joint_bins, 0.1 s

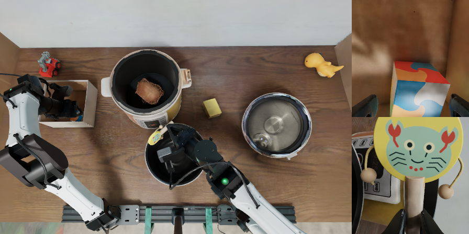R joints 42 71 40 12 -3 -83, 297 24 235, 67 66 -33, 33 14 93, 14. L joints 29 133 112 -71 12 29, 402 442 67, 8 -18 -98, 2 -98 18, 65. Camera 156 0 858, 27 1 -96, 0 -100 -1

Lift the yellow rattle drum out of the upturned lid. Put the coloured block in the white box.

131 132 130 137 126 123 25 128 119 124 130 130 125 183
